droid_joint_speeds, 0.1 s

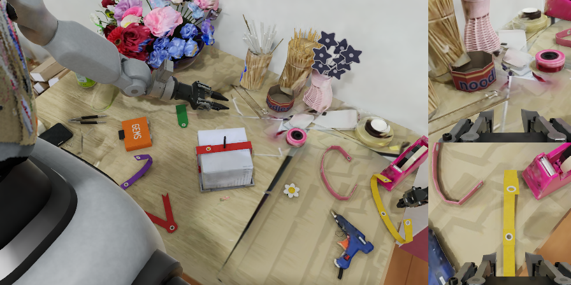R joints 46 33 -113 76 69 -36 -38, 529 -438 114, 18 15 -97, 64 -77 0, 31. L joints 158 47 -66 -78 -86 -28 12, 613 115 82, 54 -72 -44, -83 -55 -11, 31. Camera -14 -225 848, 50 31 -81, 52 -85 0

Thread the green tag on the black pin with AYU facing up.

[0.00, 0.00, 0.00, 0.00, 0.00, 0.00, 0.00, 0.68, -0.30, 0.14, 0.18, 0.12, 0.24, 0.33, 0.36, 0.70]
